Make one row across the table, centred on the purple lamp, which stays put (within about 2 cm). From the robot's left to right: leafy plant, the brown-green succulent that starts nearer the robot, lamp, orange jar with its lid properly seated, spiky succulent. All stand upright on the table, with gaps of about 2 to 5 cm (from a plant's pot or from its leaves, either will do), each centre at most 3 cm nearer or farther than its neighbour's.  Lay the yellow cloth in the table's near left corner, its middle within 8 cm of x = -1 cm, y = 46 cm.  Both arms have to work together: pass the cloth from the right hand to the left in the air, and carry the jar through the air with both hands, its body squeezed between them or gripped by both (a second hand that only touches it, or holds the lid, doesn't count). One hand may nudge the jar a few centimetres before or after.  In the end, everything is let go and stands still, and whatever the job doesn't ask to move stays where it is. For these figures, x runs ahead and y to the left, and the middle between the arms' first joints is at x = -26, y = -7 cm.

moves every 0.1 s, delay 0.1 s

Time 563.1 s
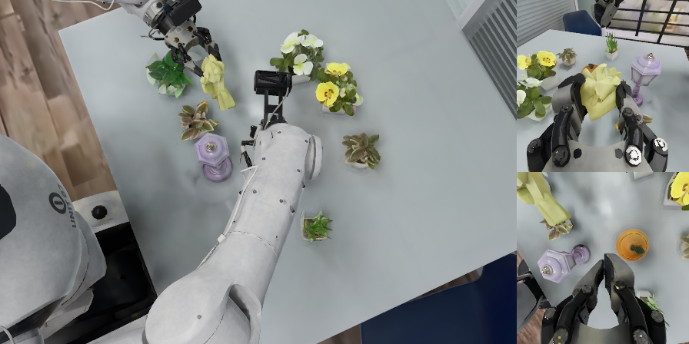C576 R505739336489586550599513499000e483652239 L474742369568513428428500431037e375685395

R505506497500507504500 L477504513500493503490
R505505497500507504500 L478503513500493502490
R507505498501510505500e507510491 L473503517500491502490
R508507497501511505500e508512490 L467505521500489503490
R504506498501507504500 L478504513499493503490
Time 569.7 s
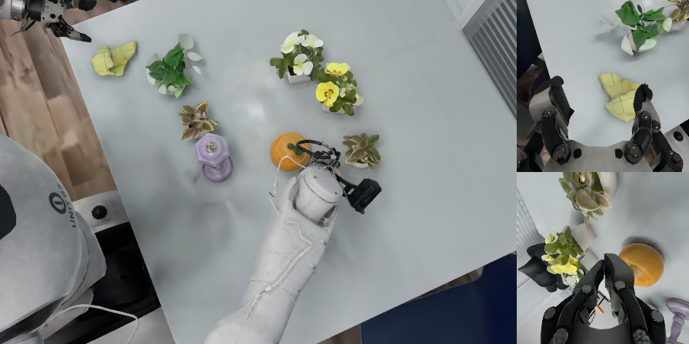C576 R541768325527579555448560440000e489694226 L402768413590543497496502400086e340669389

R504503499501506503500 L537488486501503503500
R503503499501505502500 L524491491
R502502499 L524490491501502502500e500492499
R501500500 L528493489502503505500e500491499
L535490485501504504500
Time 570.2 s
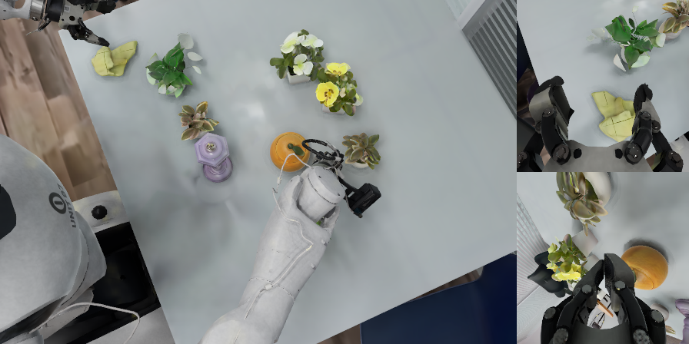C576 R542770324528580554441558444000e488695227 L415765408587549495492503400086e337663387

L523493490
L524491491501502501500
L528493489502503504500
L536488486501503504500
L524491491
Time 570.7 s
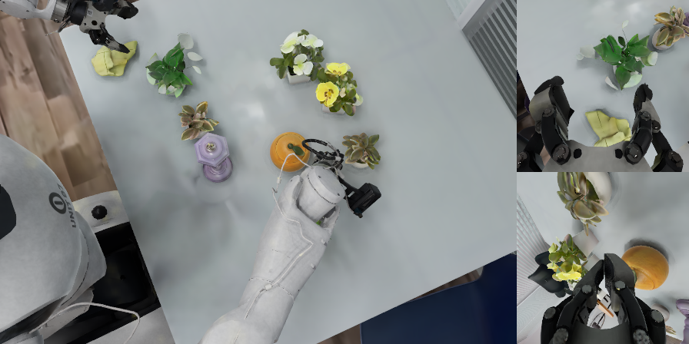C576 R542770324528579554441559444000e488695227 L427763402583555491487504401086e337661387

L524491490501503501500
L529494488501503504500
L537489485501503503500
L525491490501503502500
L524493489501503502500
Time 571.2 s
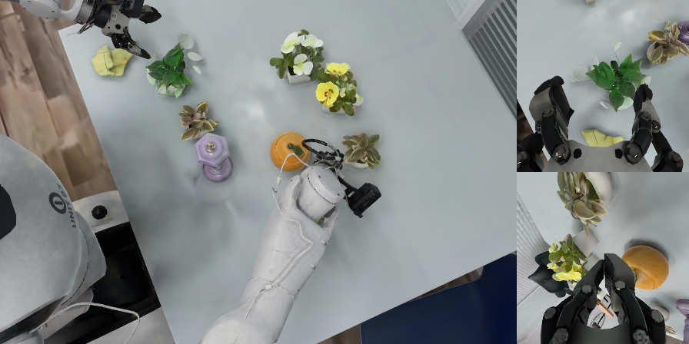C576 R542770324528579554441559444000e488695227 L442759396578562489482505402086e339664388

L529496486501503504500
L536493480501504504500
L524494488
L523496487501502501500
L526501484501502504500
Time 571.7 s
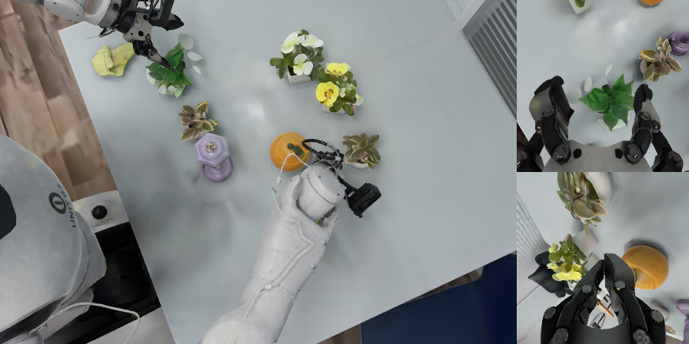C576 R542770324528579554441559444000e488695227 L454758389573567487478505403086e343669391

L534499478501504504500
L523497486501503502500
L522500487501502502500
L525505484501502504500
L531504476501503504500
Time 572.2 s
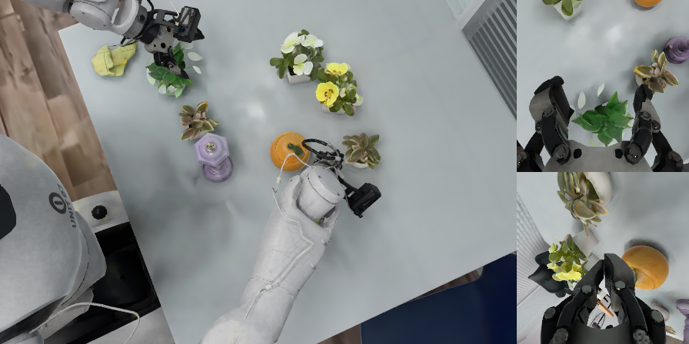C576 R542770324528579554441559444000e488695227 L466760381567573485473505404086e352676394

L521501486501502503500
L520502485500502502500e518519501
L524507483501502504500e524524500
L527510475501503504500
L518506485501502502500
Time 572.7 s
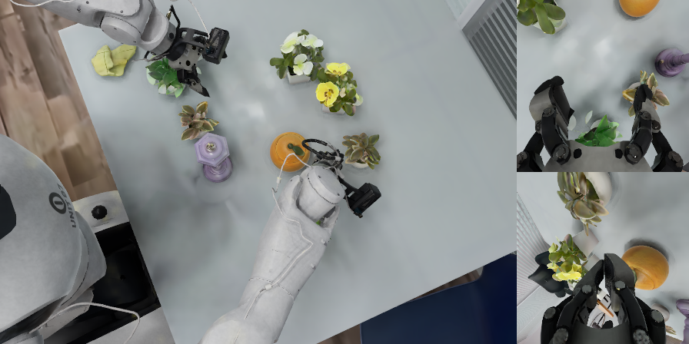C576 R542770324528579554441559444000e488695227 L478763371560578484468505405086e364686395

L519505486501502503500
L523508484502502505500
L529508476501504504500
L519505486501502502500
L518506486501502503500
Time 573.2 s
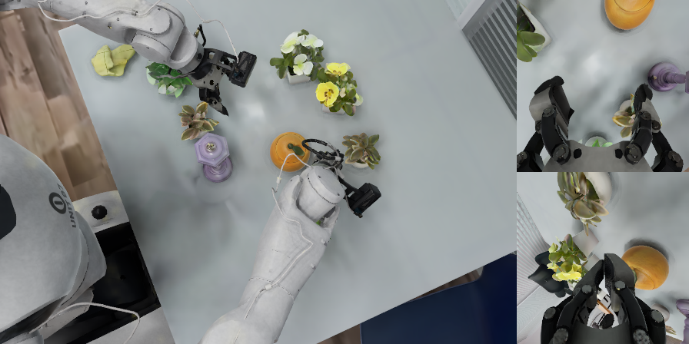C576 R542770324528579554441559444000e488695227 L488767362554582483464504407086e378693393

L522509483501502505500
L528509476501503504500
L519506485501502502500e522513489
L518506486501502503500e522513487
L520508484501502504500
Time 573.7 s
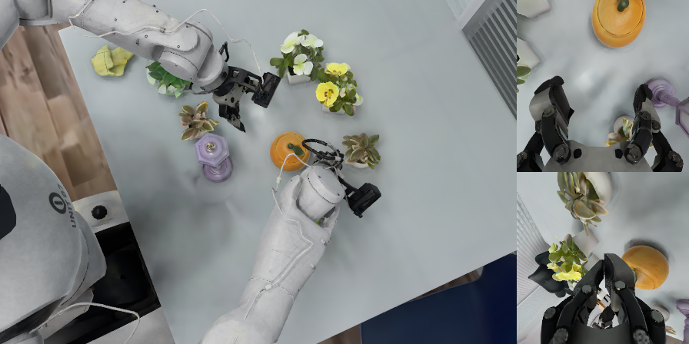C576 R542770324528579554441559444000e488695227 L498771353549585482460503408086e391698388

L521507481501502503500
L517506487501502503500
L511504492
L510502494501501502500
L509503494
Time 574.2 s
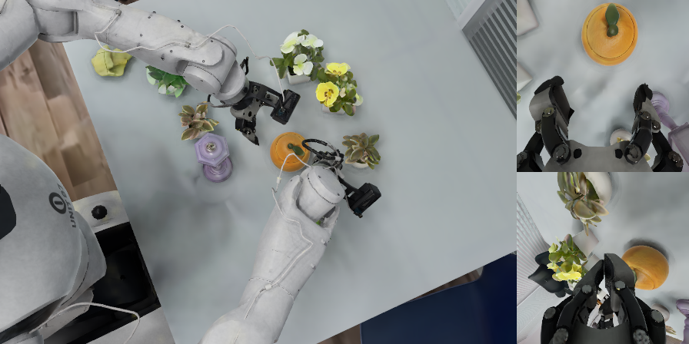C576 R542770324528579554441559444000e488695227 L506774346543588482457502410086e403702382

L508503493
L506503496500501501500
L505502497
L505501497501500501500
L504502496
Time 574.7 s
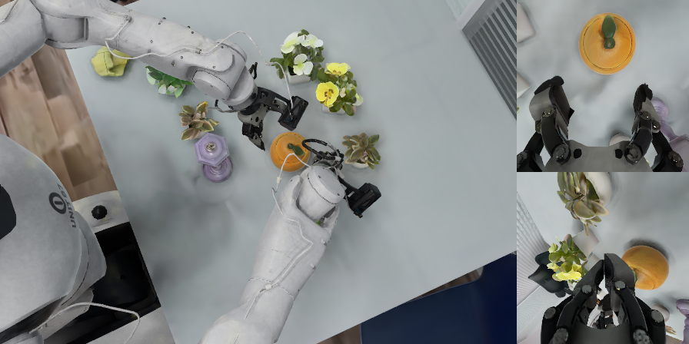C576 R542770324528579554441559444000e488695227 L510776343541589481456502410086e408702379

L505501496500501501500
L505501498
L503501499
hold
hold
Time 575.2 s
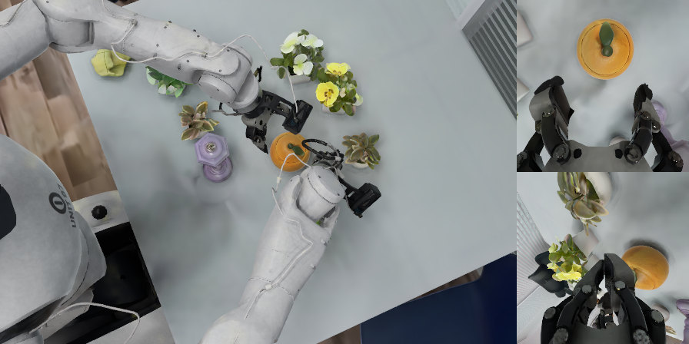C576 R542770324528579554441559444000e488696228 L511776342540590481455501411086e410703377

hold
R500514500 L499512500
R500528500 L497523501
R498539498 L495532501
R499540498 L497533501
R499535498 L498529500
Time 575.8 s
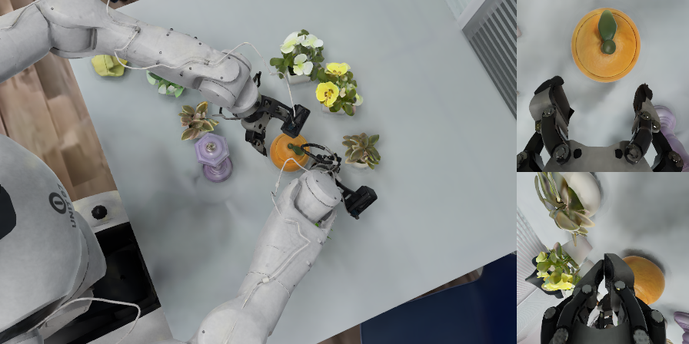C576 R542780325528579555441559445000e486700231 L511785342540590481455501411086e410706375

R499532498 L498526500
R499530498 L500524500
R497522499 L503518498
R497513501 L505511497
R495505505 L509505495
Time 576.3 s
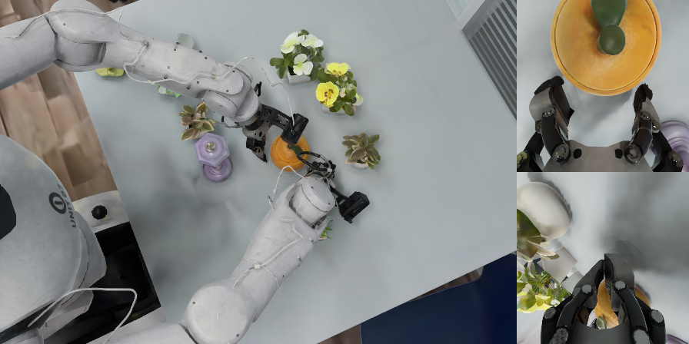C576 R542793325528579554441559445000e481707238 L511796341540590481455501411086e413709370

R493503506 L511503495
R491502507 L511500495
R490501508 L510499495
R489499508 L507498495
R486498510 L505497494
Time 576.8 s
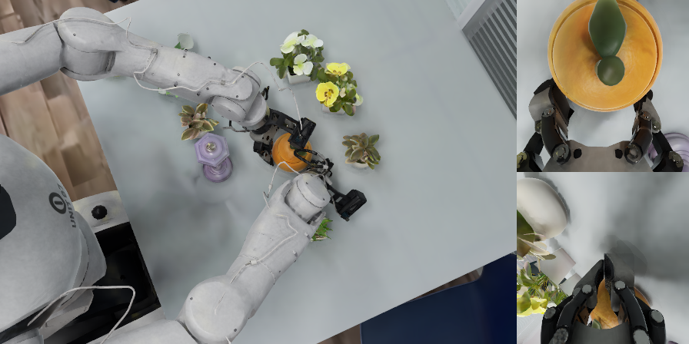C576 R541794326531579552441559445000e480708240 L515798340539590482455501411087e417710366

R486493510501497502500e501502495 L504491494e499502498
R487487511501497502500e503500492 L504485494
R489480510503498502500 L505476492
R490475510502498502500 L506470492
R491481510502498502500 L507477492
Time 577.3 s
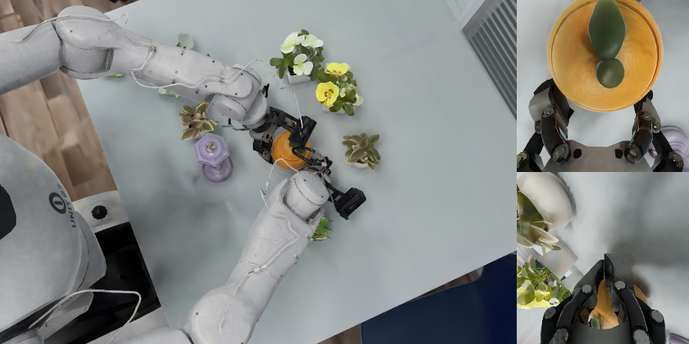C576 R540791326531580552442559444000e481707236 L514795340538591483456502410087e416710366

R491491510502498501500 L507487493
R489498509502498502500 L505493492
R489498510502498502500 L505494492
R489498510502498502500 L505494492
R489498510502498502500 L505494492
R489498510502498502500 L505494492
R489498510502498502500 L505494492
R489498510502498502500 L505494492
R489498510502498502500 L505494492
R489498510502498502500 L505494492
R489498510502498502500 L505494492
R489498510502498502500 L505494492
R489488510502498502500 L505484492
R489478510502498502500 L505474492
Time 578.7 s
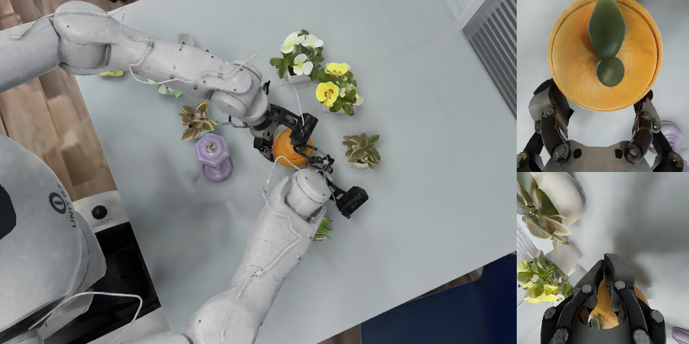C576 R540786326531580551441558444000e483705234 L515790340538591483456502410087e415708368

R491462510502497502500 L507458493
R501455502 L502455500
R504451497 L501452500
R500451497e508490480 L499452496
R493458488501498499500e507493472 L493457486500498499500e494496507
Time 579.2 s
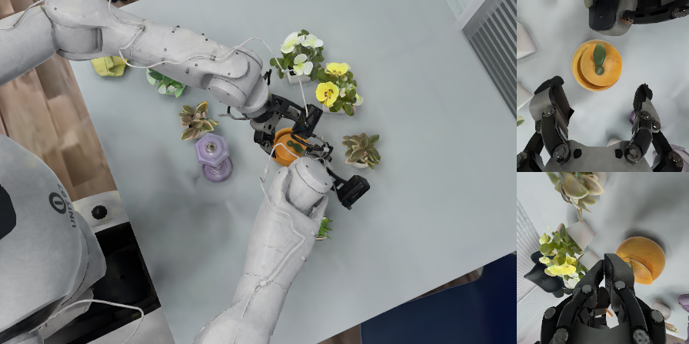C576 R536767328527580553441558443000e487699227 L515770338539590481455501411086e414703373

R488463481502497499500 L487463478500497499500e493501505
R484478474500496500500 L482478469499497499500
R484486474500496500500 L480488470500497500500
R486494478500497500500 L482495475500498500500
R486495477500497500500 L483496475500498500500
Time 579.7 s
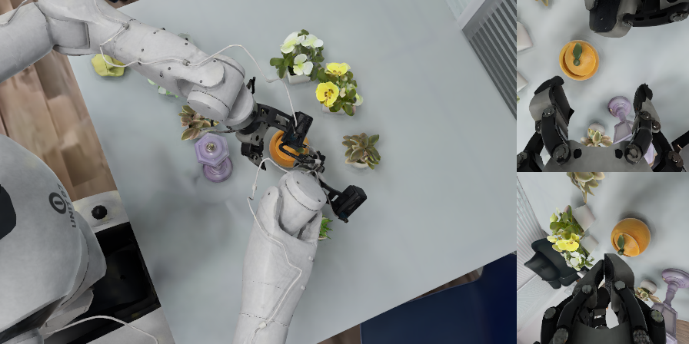C576 R530755318525580555445558441000e490696211 L508757326541590484461501408086e412703375

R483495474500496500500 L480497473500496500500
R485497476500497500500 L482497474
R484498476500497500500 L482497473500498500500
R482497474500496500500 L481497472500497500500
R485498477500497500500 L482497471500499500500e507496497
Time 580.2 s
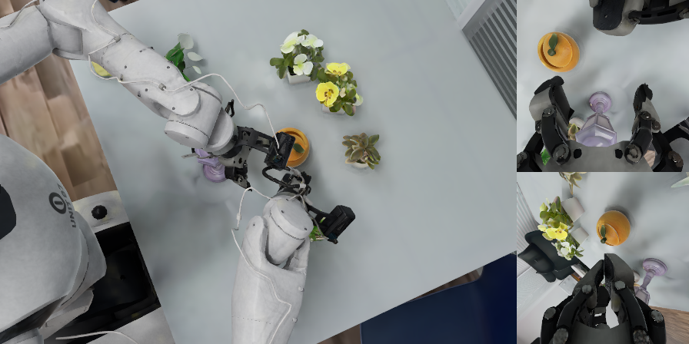C576 R521752307521579557448559438000e488694197 L500755314542590487467501405086e412705374

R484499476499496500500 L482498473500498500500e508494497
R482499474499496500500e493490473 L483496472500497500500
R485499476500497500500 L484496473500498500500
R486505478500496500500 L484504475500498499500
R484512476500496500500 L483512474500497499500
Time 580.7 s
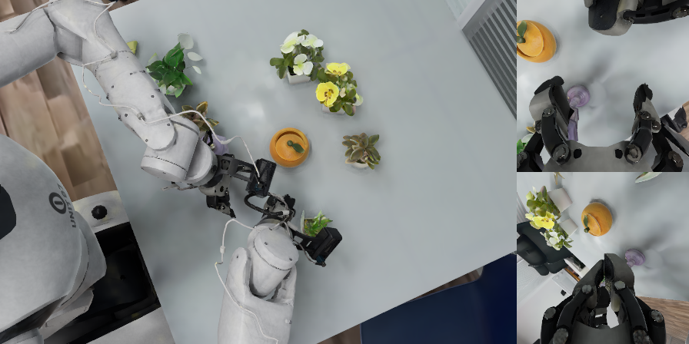C576 R513751295518579559453559435000e485692185 L491755300542590489473501404086e415705371

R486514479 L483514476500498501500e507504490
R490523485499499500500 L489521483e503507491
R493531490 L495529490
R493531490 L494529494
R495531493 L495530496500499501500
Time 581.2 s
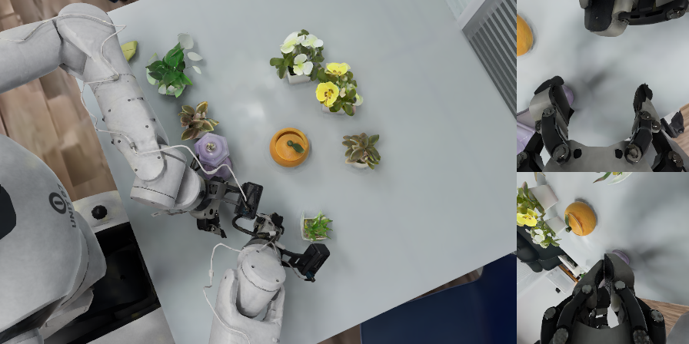C576 R508761288516579559456559433000e481694178 L485765292542590490475501403086e416709367

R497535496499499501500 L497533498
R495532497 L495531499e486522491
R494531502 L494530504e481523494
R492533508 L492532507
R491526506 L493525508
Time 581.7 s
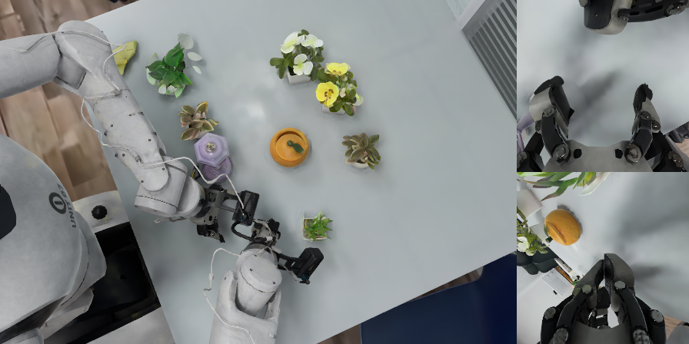C576 R507774287516579559456559433000e481698180 L484778291543590490475501403086e411718364

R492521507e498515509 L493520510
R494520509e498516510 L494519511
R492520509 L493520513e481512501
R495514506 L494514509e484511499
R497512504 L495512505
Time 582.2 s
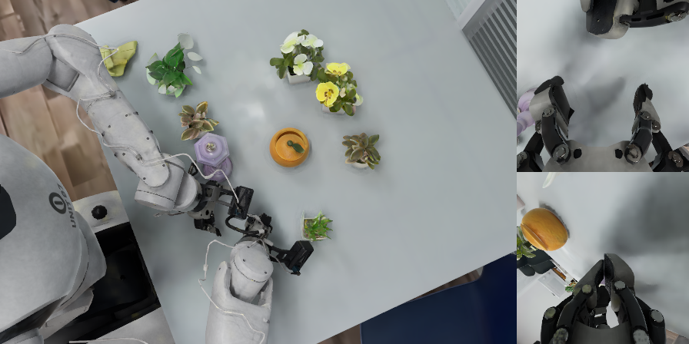C576 R503786292515579559455559432000e481705186 L481790296542590490475501403086e403723364

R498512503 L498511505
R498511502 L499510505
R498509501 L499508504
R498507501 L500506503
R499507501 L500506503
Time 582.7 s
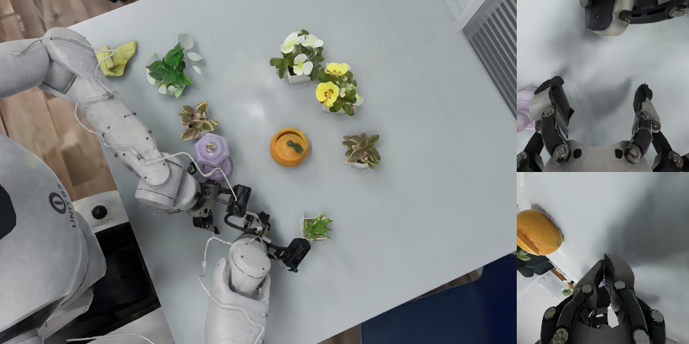C576 R502790294515580559455558432000e481707189 L479794298542590490476501403086e400725364

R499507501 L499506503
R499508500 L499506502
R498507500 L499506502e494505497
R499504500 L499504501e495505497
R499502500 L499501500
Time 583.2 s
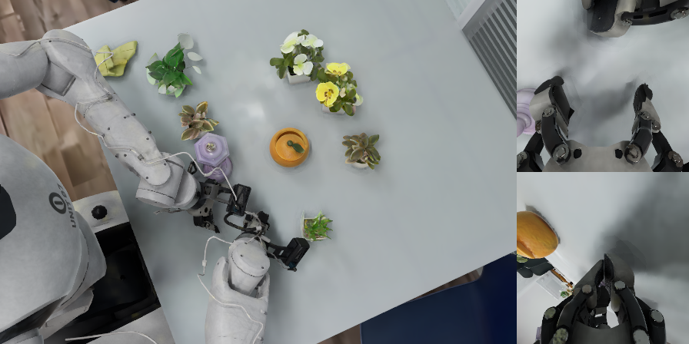C576 R502793295515580559455558432000e480708190 L479797299542590490476501403086e398726364

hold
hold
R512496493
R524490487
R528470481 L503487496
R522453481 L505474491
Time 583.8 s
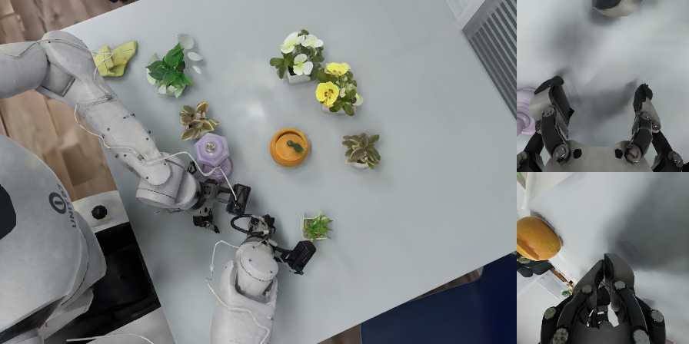C576 R506790291514580558455558432000e481706188 L479797299542590491476501403086e399726363

R518443491 L510455488
R518442498502501499500e498485485 L511445489
R519457514502503498500e502496502 L516451498500501498460e514490502
R519474524502505499500 L518463507500502498460e509490504
R515482530501504500500 L516470513500501500472
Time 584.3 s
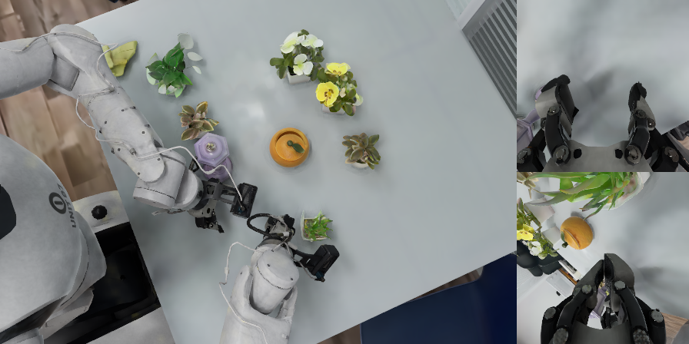C576 R515768290517579559453559434000e481699182 L483776296541590490475501403063e405721364

R513487520 L511479510500501500491
R514490520501502499500 L514485515500502499500
R519493524501504500500 L515488523500503501500
R522490530501504500500 L521485531501502500500e505480516
R516492520 L515490522e505482513
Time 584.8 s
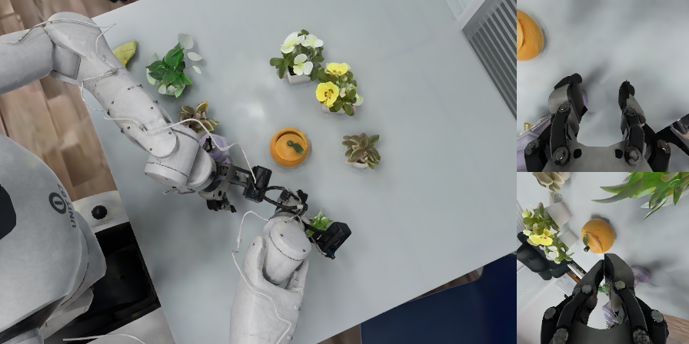C576 R522763303520579559449559438000e485700194 L490767303540591488470501405045e408716368

R520496516501503500500 L516491522501502500500
R528500517501505500500 L517491524500504501500
R532500520501505500500 L523488532501503500500
R522499514501503499500 L515492522
R523502510501503499500 L516496520501501501500
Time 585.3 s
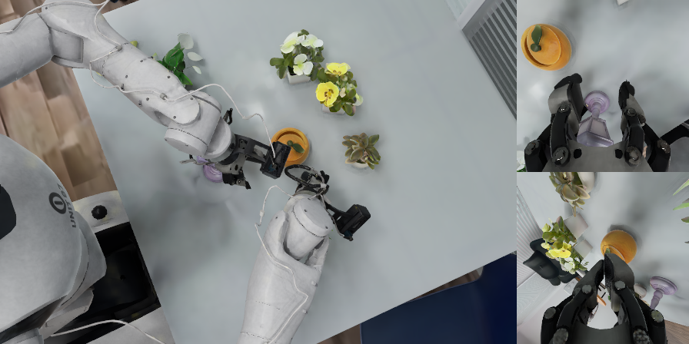C576 R534762312523578558445560442000e488701206 L498762315539591487465502406045e410709373

R530506510501504500500 L520500523501504503500e512484501
R535508511500504500500 L526499529502503503500e516482500
R524505507 L519498521502502502500
R519504505500503500500 L518503517501502503500
R518504505 L520507518501503504500
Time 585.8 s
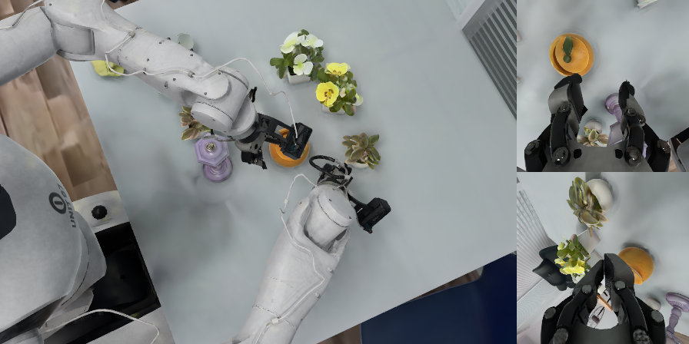C576 R546765316526577558442561445000e488700217 L508762325534593486459502409045e415703372

R517503505500502500500 L521507520502502504500
R515502503 L517506515502502503500
R510501502500501499500 L511504510
R505500500 L509503508501501502500
L509503507e510490495
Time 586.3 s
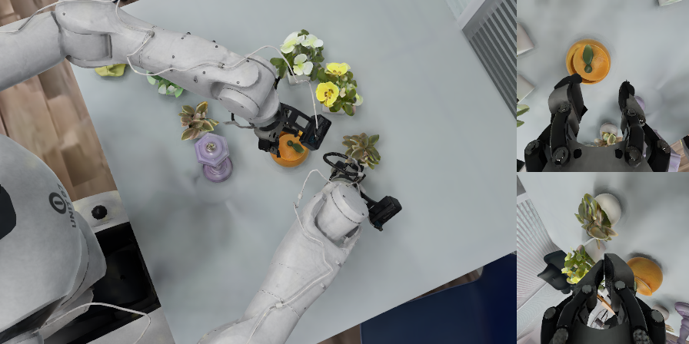C576 R552767318528577557441561447000e488700224 L515765332528595488455502411045e421700368

L508502506500501501500e509490496
L507502508
L506502505501501501500
L505502504
L505501503
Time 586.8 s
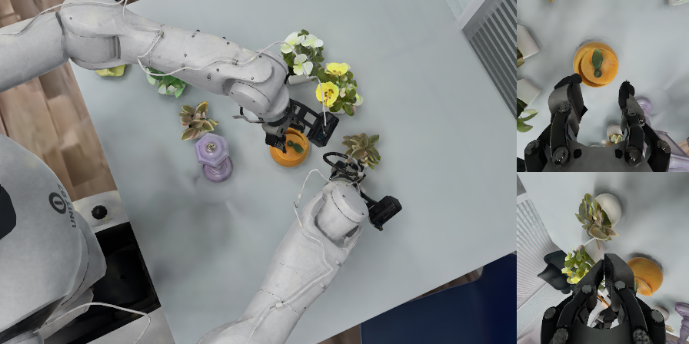C576 R552767318528577557441561447000e488700224 L519767335526596488452502412045e425697365

L504501504500500501500
L504501503
L503500502
hold
hold
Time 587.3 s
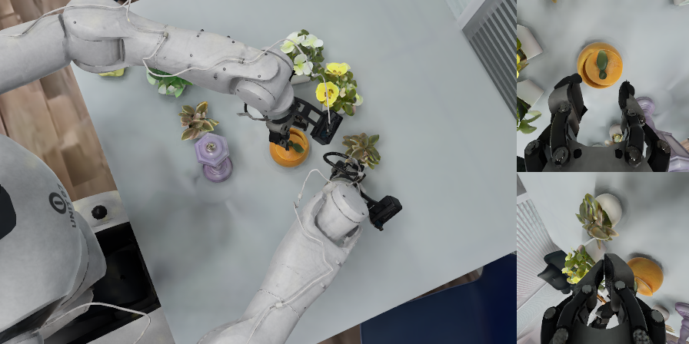C576 R552767318528577557441561447000e488700224 L520768337524596488452501412045e427697363

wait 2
L501506500499501500500
L500512500498501499500
L499519501497500499500
L498522502497499500500
L498518503497499500500
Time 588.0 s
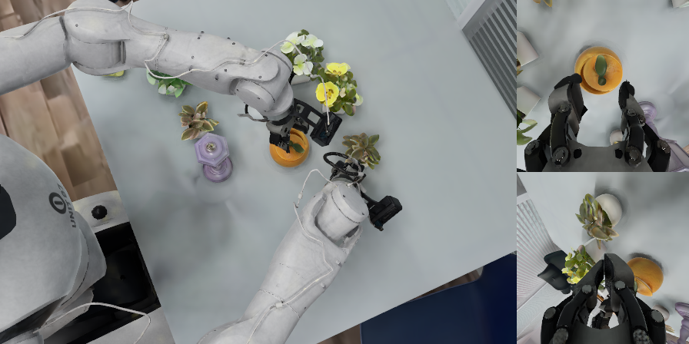C576 R553767318528577557441561447000e488700224 L521772336526595484451499413045e426698363

L499514500
L499512501498500500500
L499510501
L499506501499499500460
L500502500500500500460
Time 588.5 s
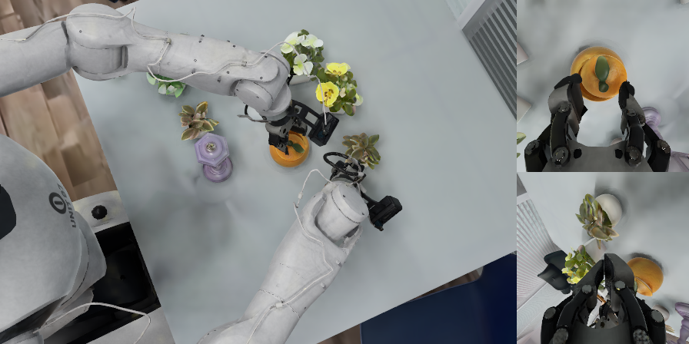C576 R553767318528577557441561447000e488700224 L521778337526595481452496413045e426701362

L499501500500500500468
L500501501500500500487
L500501501500500500488
L500501501500500500488
L499497501
L499494501
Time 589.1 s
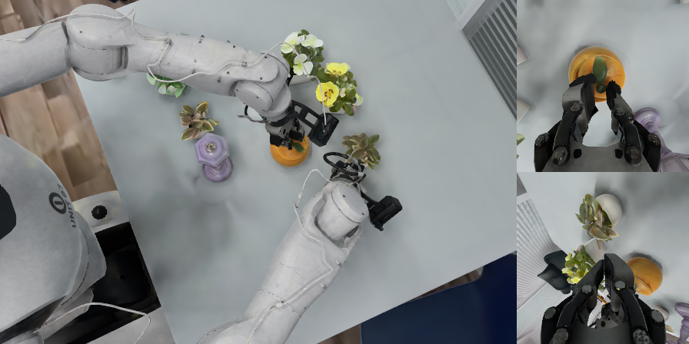C576 R553767318528577557441561447000e488700224 L521778337526594481452496413012e426701361

L500493502505500501490
L500493503510500502490
L500494501510500502490
L500496500509501502490
L500498500505501501490
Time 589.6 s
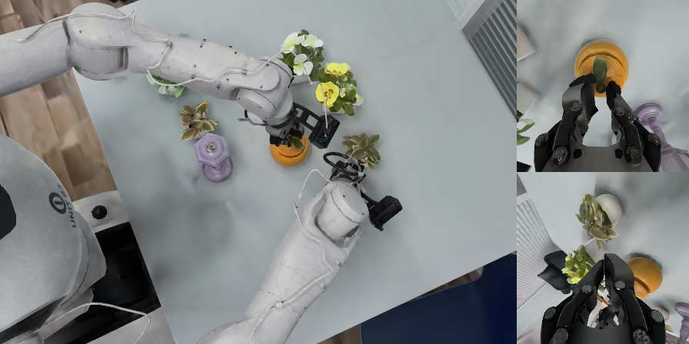C576 R553767318528577557441561447000e488700224 L520776338524597491452504412012e427699361

L501498499
hold
hold
L501502501
L501504501
L501506500
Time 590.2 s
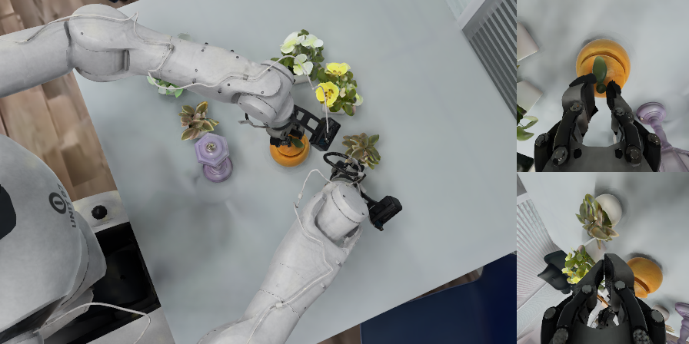C576 R553767318528577557441561447000e488700224 L520776339523597495452507413012e428699360

L501507499
L500505499500500501528
L500502499500500501528
L500501499500500500522
L500500500500500500505
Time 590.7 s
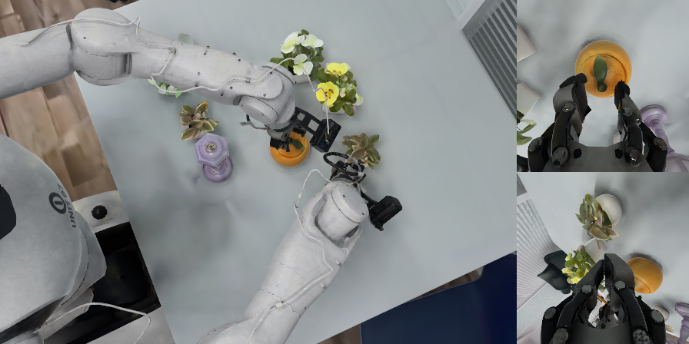C576 R553767318528577557441561447000e488700224 L520778338523597495452507413036e429699358

hold
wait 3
L500499500
L494495503500500500521
L488490506500500500521
R491502509 L487492507496500495538
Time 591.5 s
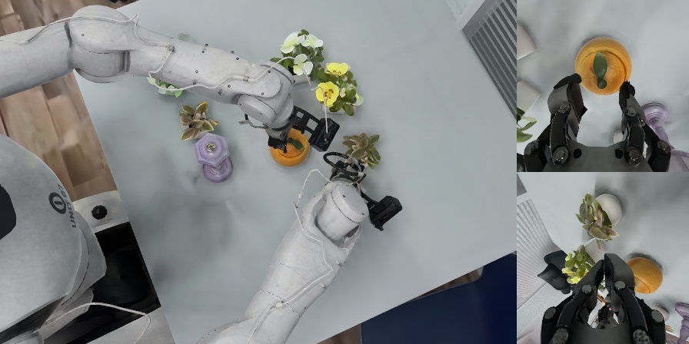C576 R553767318528577557441561447000e488700224 L519777339523597496452507413052e427699361

R483504516 L489496505493499492528
R480504518 L490501505495499493516
R484504515 L493501502495500494500
R488503512 L495501502495500494500
R487503512 L495502504495499495500
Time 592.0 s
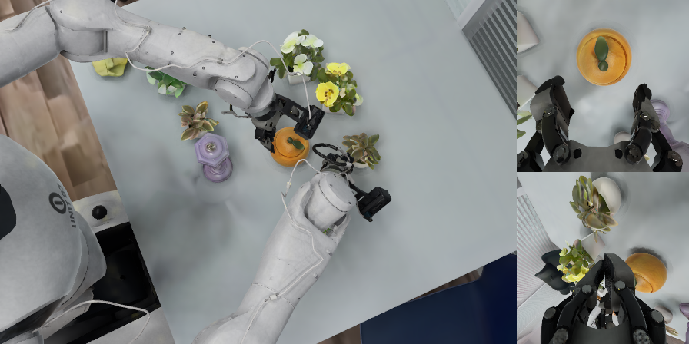C576 R547768324529577557441561447000e487702226 L515775342534593487453505412084e417702372

R489502510 L496501502496499496500
R491502507 L497501502497499496500
R492502507 L498500501498500497500
R493502506 L497501501499500498500
R495501504 L498500501497500496500
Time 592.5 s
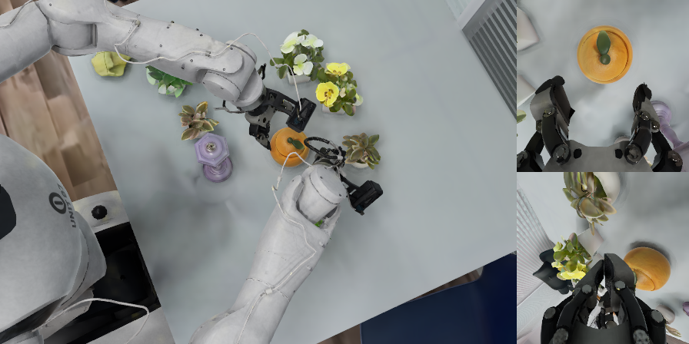C576 R544769327529577557442561447000e486703227 L513776343539590483454503411084e411703375

R497500502 L496501503496499495500
R498500502 L495502505496499495500
R498501501 L497501502497500496500
R498501501
R498501501
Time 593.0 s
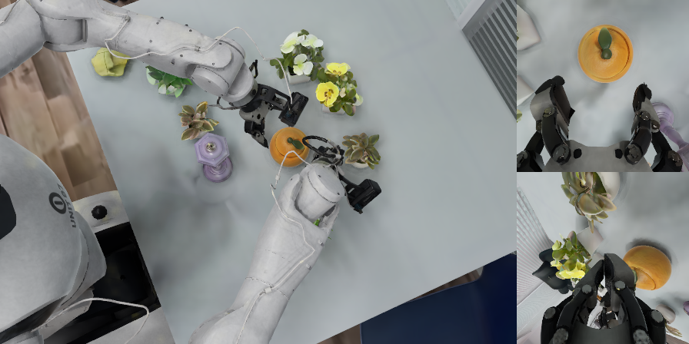C576 R543769327528577557442561447000e486703228 L512776345546586478455501411084e406705378

hold
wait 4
R499514500 L498512501
R499528500 L497523502
R498539497 L495533501
R498540497 L497533500
